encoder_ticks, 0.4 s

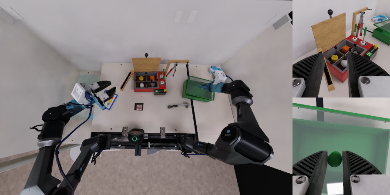R joints -30 97 -70 18 46 -36, 377 -434 104, 43 1 -90, -5 -100 -3, 20. L joints 17 60 -39 -80 60 101, 295 164 267, 67 -69 -28, -71 -70 -1, 32. Camera 115 -16 691, 28 -1 -96, 2 -100 1
1702,3148,1256,2256,2577,1643,20,2240,2725,1604,1136,2734,3196,32

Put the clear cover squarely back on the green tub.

1685,3135,1292,2284,2569,1589,7,2240,2725,1604,1136,2734,3196,32
